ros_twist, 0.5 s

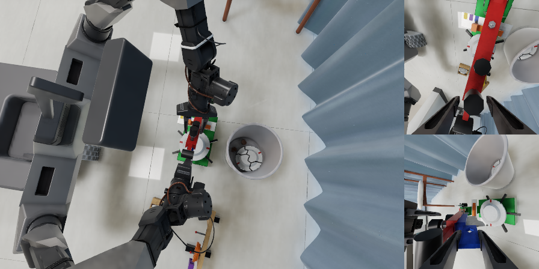R 318 -74 400, 7 74 -67, -6 -67 -74, 28. L 321 30 423, -5 -66 -75, 97 14 -19, 44. Camera 365 -89 1080, -2 16 -99, 99 15 0

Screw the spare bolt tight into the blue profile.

right_twist: {linear: {x: 0.000, y: 0.000, z: 0.000}, angular: {x: 0.00, y: 0.00, z: 0.00}}
right_gripper: {position: 0.000}
left_twist: {linear: {x: 0.001, y: -0.005, z: -0.005}, angular: {x: -0.01, y: -0.24, z: -0.26}}
left_gripper: {position: 0.000}
